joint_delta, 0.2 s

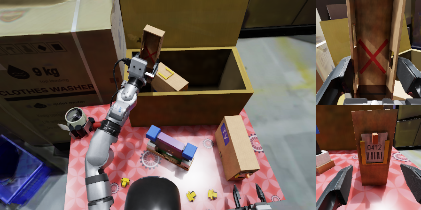R joints 36 -51 18 16 77 -67 35, 149 -337 99, 100 7 0, 7 -100 -1, 79. L joints -113 36 -74 52 -83 8 4, 516 36 425, 91 -38 16, -35 -92 -17, 62. Camera 3 0 899, 55 1 -83, 0 -100 0

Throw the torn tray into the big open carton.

R500500500500500500500501 L498503500496504495502459
